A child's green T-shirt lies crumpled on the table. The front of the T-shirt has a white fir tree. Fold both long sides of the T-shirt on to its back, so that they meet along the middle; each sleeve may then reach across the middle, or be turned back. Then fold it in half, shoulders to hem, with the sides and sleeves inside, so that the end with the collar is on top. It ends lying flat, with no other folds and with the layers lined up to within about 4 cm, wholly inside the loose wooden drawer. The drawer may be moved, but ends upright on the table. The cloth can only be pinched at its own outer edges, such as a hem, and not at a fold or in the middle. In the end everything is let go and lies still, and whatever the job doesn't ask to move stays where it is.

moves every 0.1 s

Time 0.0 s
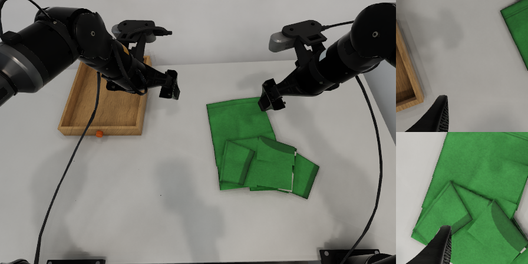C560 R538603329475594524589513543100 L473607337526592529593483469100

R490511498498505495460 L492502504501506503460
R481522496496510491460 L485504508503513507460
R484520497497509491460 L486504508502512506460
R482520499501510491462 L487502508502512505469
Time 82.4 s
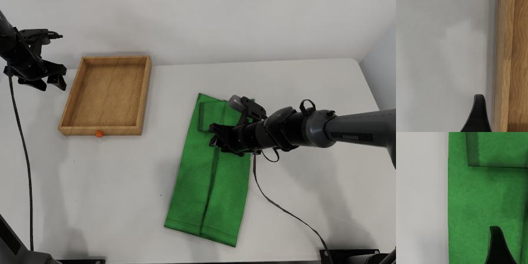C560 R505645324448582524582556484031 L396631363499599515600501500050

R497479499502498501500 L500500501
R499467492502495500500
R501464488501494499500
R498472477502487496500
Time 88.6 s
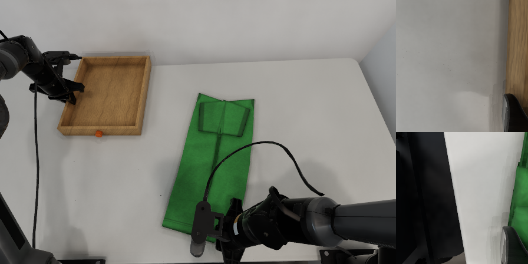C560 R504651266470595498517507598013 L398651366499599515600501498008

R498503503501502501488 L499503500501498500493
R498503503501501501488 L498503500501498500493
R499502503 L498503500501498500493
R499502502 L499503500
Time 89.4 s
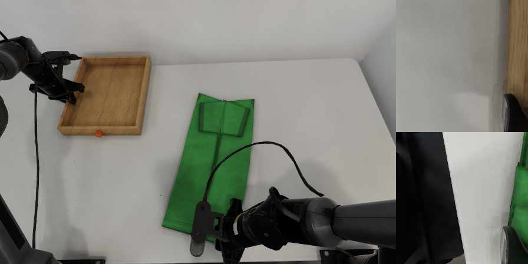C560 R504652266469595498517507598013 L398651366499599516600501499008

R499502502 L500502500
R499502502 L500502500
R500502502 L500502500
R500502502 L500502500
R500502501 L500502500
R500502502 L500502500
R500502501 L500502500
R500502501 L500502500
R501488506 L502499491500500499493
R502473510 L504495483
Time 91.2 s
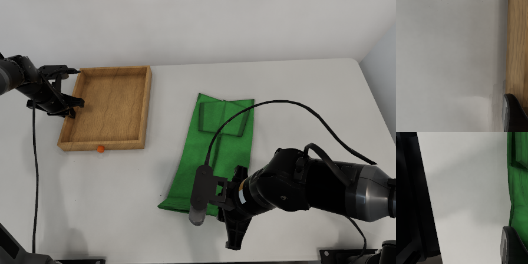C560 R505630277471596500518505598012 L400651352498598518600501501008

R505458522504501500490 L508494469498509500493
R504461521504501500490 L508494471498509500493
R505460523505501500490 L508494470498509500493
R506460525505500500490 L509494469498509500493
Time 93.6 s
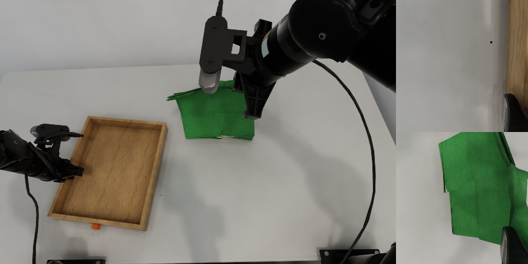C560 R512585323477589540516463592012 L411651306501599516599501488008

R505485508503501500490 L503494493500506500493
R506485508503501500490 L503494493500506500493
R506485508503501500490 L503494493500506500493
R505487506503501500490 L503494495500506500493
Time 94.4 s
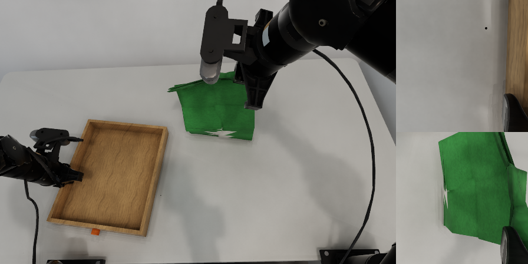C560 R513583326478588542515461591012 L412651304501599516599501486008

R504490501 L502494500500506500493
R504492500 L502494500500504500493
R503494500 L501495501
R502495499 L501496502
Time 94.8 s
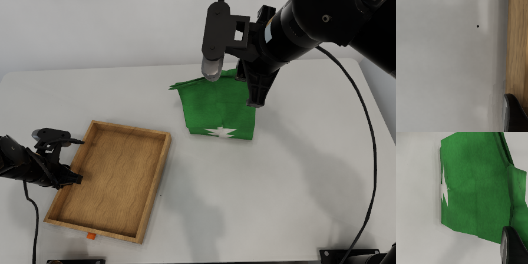C560 R514582326479588542516460590012 L412650303501599516598502480008

R501495499 L500497503
R500497499 L499498504
L499498504
L499498503
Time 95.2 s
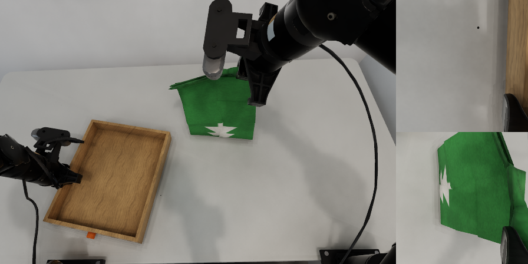C560 R514581326478588543516460590012 L412650303501599516598502481008

L500499502
hold
hold
hold
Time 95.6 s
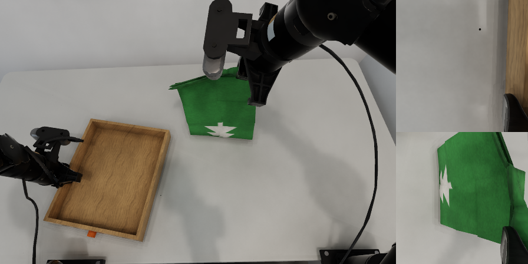C560 R514581326478588543516460590012 L412650303501599516598502482008

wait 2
L514500497
L529500493
L531502490
L534504486
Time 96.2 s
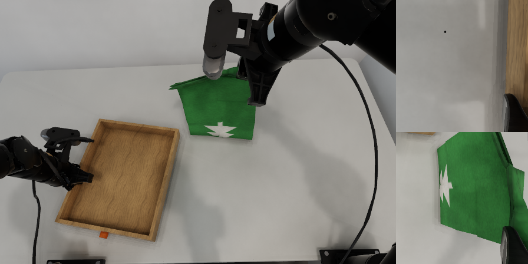C560 R514581326478588543516460590012 L420649302502599516599500483008

L535503487
L530502491
L531502492
L535502491
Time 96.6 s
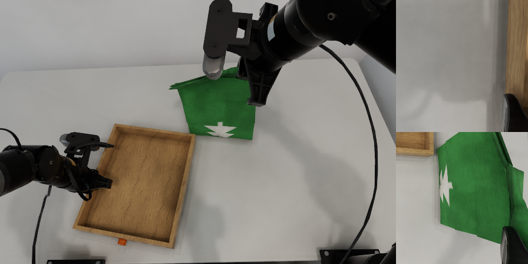C560 R514581326478588543516460590012 L432649298502599514599501483008

L531502492
L532501492
L535501492
L531501493
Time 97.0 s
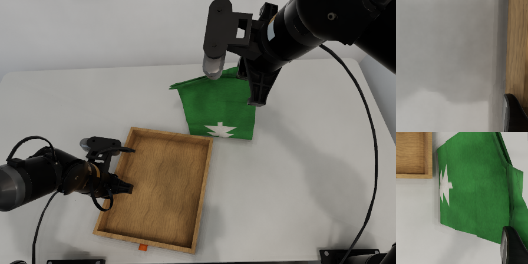C560 R514581326478588543516460590012 L443650295501599515599501483008

L532501493
L536501494
L532501497
L534501500
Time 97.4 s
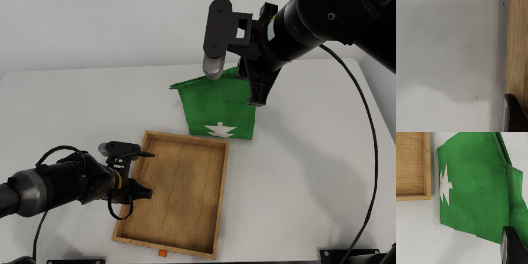C560 R514581326478588543516460590012 L454649293501599515599502484008

L534502502
L534502503
L524502504
L520502505
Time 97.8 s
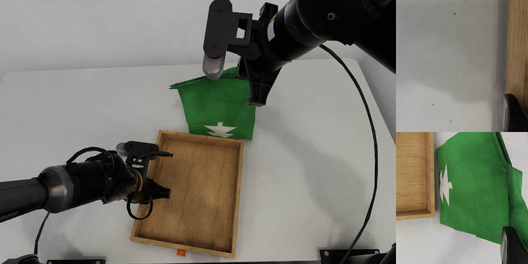C560 R514581326478588543516460590012 L463650293500599515599502485008

L517503506
L517503507501503500493
L516503507502503500493
L514503505502503500493
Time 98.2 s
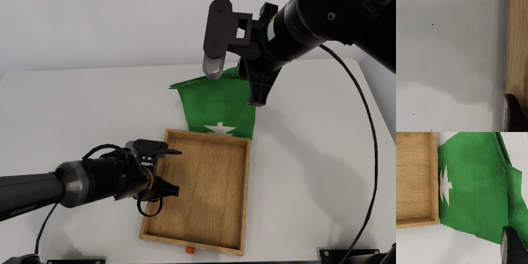C560 R514581326478588543516460590012 L467650294500599515599502485008

L512503505501503500493
L511503505501503500493
L511503505501503500493
L511503504501503500493
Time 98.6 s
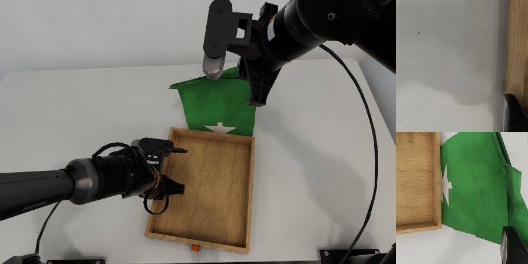C560 R514581326478588543516460590012 L470650295500599515599502485008

L508503503501503500533
L505502502501503500533
L503503501501503501524
L500505499500503501505
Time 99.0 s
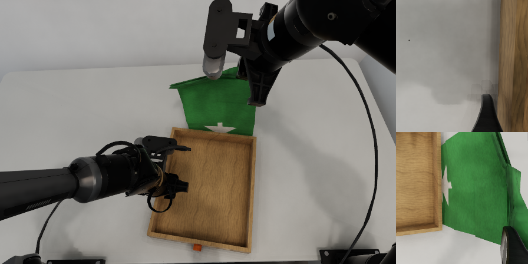C560 R514581326478588543516460590012 L472650296502599516599501485039

L500505499500503502500
L499505499500504502500
L499505499500503502500
L499504499
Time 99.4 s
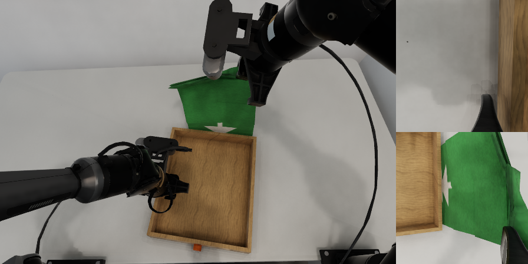C560 R514581326478588543516460590012 L472650296501599517599502484040

L499503499
L499502499
L499501499
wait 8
L493487500
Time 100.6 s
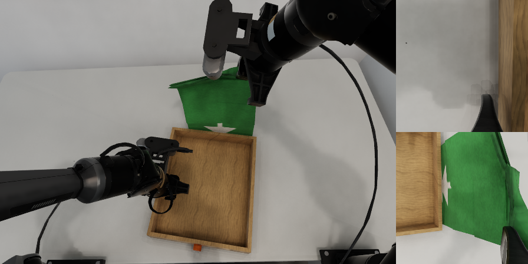C560 R514581326478588543516460590012 L473650296501599517598502483040

L487473500
L484464500
L477463499
L473463501
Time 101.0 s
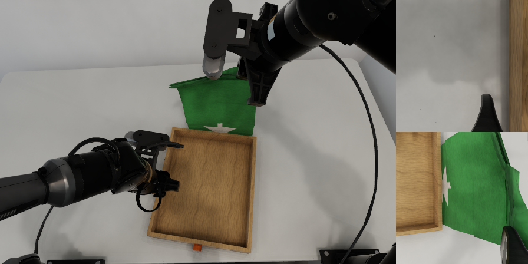C560 R514581326478588543516460590012 L467641296500599517598503481040

L471464501
R496505488498500501490 L467468501
R492510476496500501490 L465471500
R489514467495500501490 L464473500
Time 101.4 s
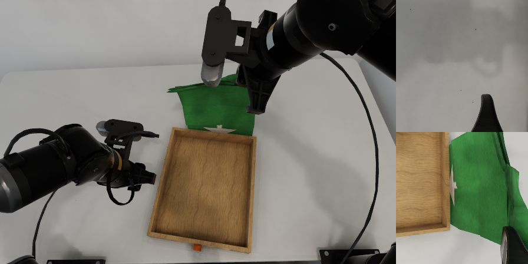C560 R513582322478589541516462591012 L456632296500598518598503482040

R488517465493500502490 L462476499
R489518465492501502490 L460478498
R489518466492501502490 L460480497
R488520465490500503490 L460481497
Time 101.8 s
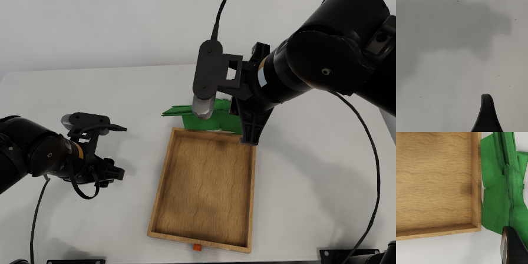C560 R510588310478591534517469594012 L442626296500599516598503483040

R488522465489500503490 L460482498
R488523465488500503490 L461482499
R489525464487500503490 L476486500
R490528464487500504490 L490490500
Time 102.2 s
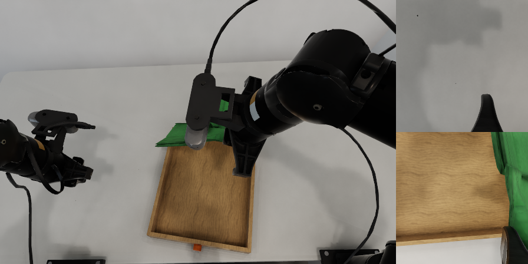C560 R507595299476594523518481597012 L430623295500599515598503482040

R491526467488500504490 L499492501
R491528468489501503490 L501493501
R490529468490501503490 L501493501
R491529471491501503490 L501493502
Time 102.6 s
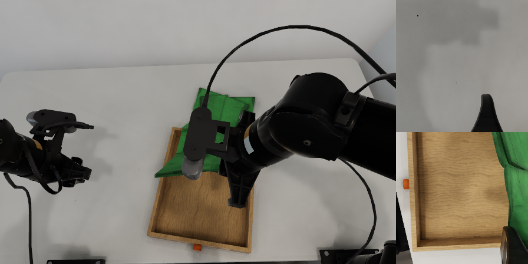C560 R506604289474596512518492598012 L430622295500599515598503482040

R492531472492500503490 L501494502
R492532472493500503490 L501497501
R493531474494500502490
R493533475493501502490
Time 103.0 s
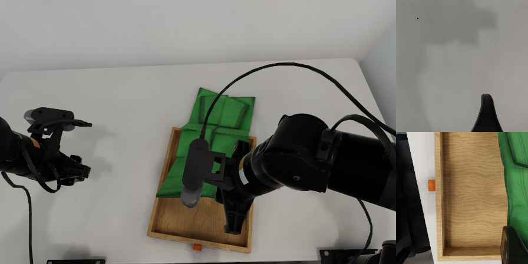C560 R504614281472596506518499598012 L430621296501599516598502482040

R493536475492501502490
R493536477492501502490
R494538478491500502490
R494540478490500502490
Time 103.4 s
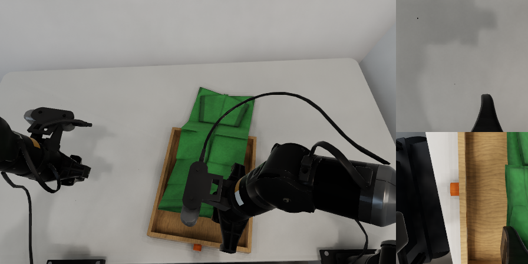C560 R502625274469595499519507598012 L430621296501599516598502482040

R495539480491499501490
R496540480491499501490
R496541481492500501490
R497540482492500501490
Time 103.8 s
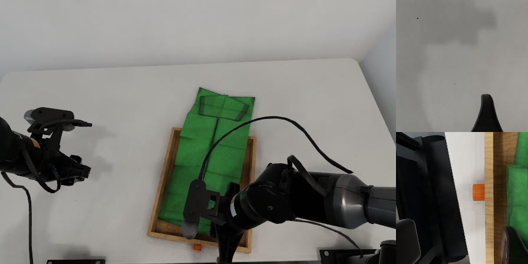C560 R501637268468594490519517597012 L430621296501599516598502482040

R498527487495500501490
R500514492497499500515
R501507495498499499515
R502506496498499499511
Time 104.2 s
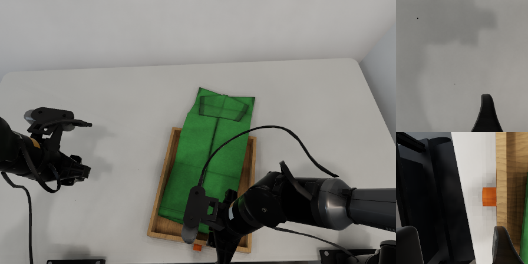C560 R500641267466593488519519596025 L430621296501599516598502482040

R502506496
R503505496
R503504497
R502503499
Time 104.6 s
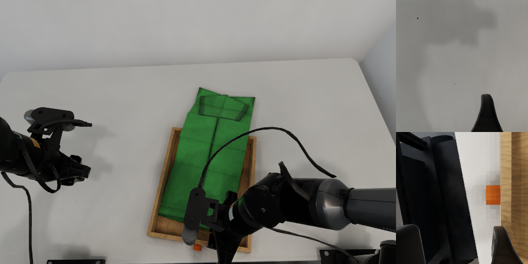C560 R500642266467593487518520596025 L430621296501599516598502482040

R501493499
R501485500
R500480499
R499478500
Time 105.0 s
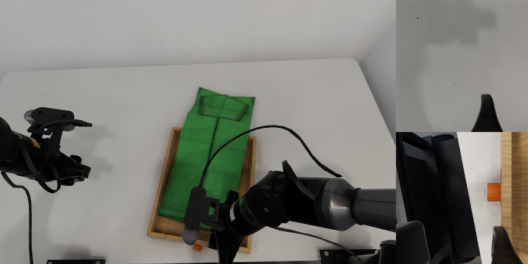C560 R501639266467593486519521596025 L430621296501599516598502482040

R498480501
R499482501
R499484501
R499485501
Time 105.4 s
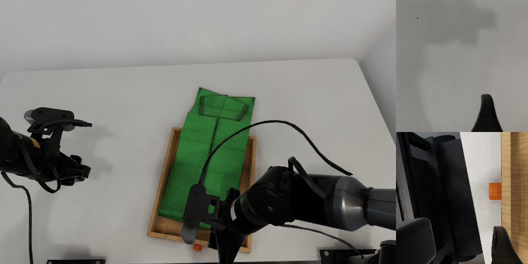C560 R501635265467593486519521596025 L430621296501599516598502482040

R498485501
R498485501
R498487501
R499490501
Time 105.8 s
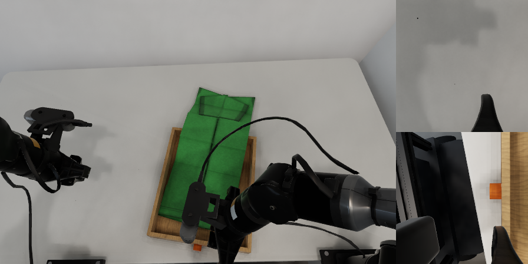C560 R501633265467593486519521596025 L430621296501599516598502482040

R499493502
R499493502
R498493502
R498493501
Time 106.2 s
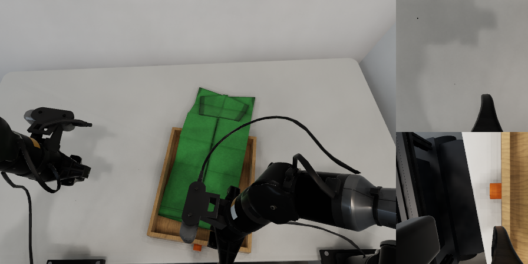C560 R501632266467593486519521596025 L430621296501599516598502482040

R499495501
R499497501
hold
hold
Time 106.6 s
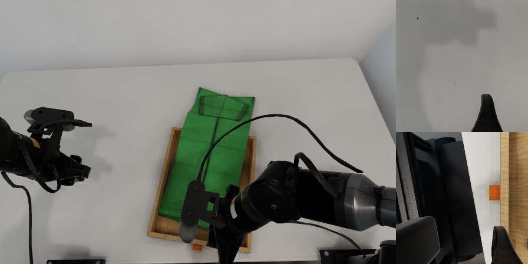C560 R500631266467593487518520596025 L430621296501599516598502482040

hold
hold
R512491503503501502500 L504501510501506500495
R523482506505502505500 L508502520502511500495
R530479508506502506500 L511503527502514500500
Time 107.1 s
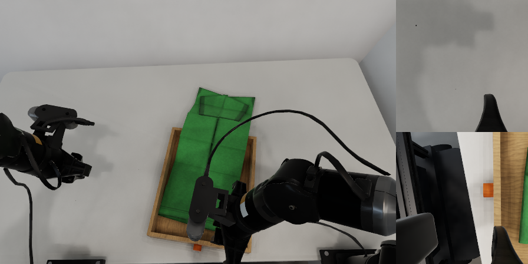C560 R503626267462592491519518597025 L431621298502599517597502477036

R535480506507503505500 L514504532503516501500
R537481504508502504500 L516505533503517501500
R537482503507502504500 L515505532504516501500
R538483502507503503500 L516505532504516500500
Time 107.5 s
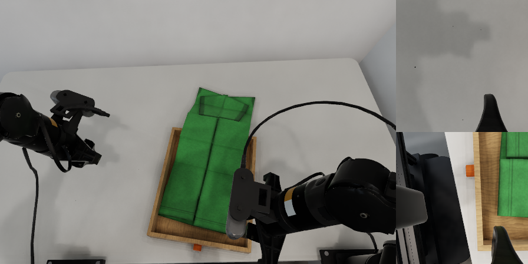C560 R515618269455589500521510597025 L435622307504598518592504460036

R538483500507504503500 L517505532504517500500
R537484499508503503500 L517505531503517501500
R537484498508504502500 L518506531504517501500
R538483496508504502500 L519506532504517501500
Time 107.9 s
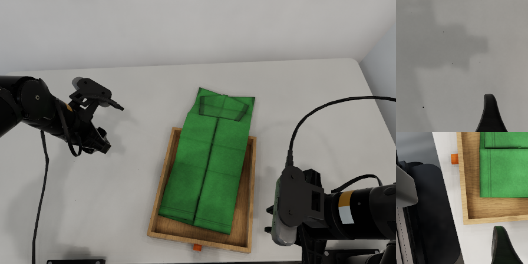C560 R526609269450586512525501597025 L439624317507598520583506444036

R536484495508504501500 L518506531504516501500
R537485494508505501500 L519505531504516501500
R536483493508505501500 L520505530504516501500
R534483493508505501500 L521505529504516501500
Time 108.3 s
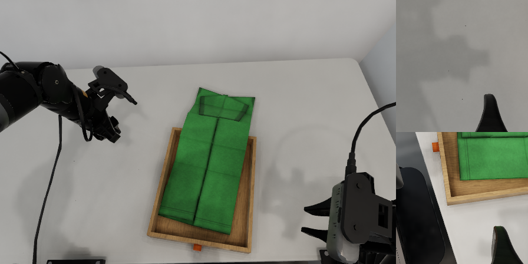C560 R539603268450583525533491594025 L445625326509597522572509431036

R519488493505501501500 L524506532504518501500
R506493494502498501500 L527507535505520501500
R499497497500497501500 L521506526504516501500
R498498499 L523506526504516501500
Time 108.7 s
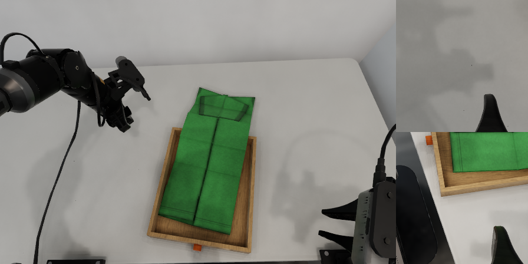C560 R543601267451582529534488593025 L451627335512596524557513419036

R498499499 L526507529505518501500
R498499499 L522506524504514501500
R498499500 L525506525505516501500
L528507527505518501500
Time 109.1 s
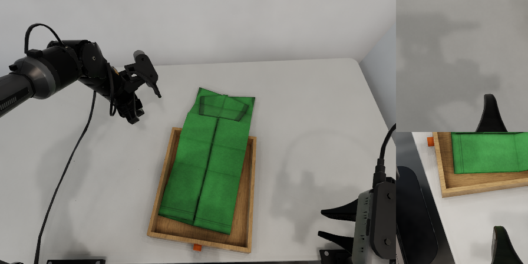C560 R542600266450582529533488594025 L458629343515596525542517411036

L523506522504515501500
L526506522504516501500
L530507525505518501500
L524506519504514501500
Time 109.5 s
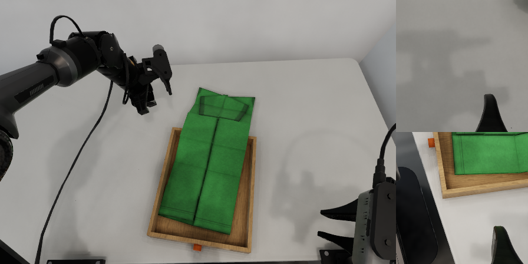C560 R542600266449581529533488594025 L465630351519594527525522406036

L526507518504516501500
L530508520504517502500
L536508523506521502500
L539510521506523503500
